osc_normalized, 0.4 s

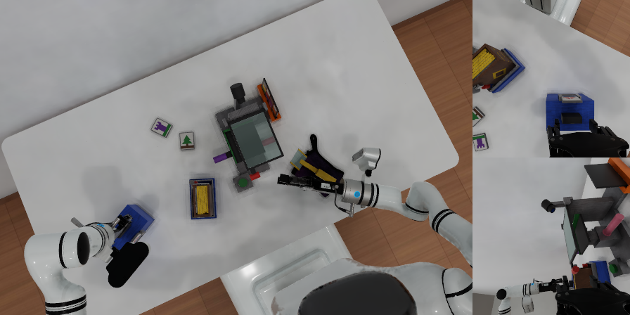R 270 -59 147, 59 81 -2, -3 0 -100, 45. L 336 354 138, 3 2 -100, -42 91 0, 57. Camera 275 76 1087, 10 -6 -99, -44 -90 1

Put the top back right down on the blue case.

[-0.040, -0.053, 0.027, 0.000, 0.000, 0.000, -0.45, 0.000, 0.000, 0.000, 0.000, 0.000, 0.000, -0.88]
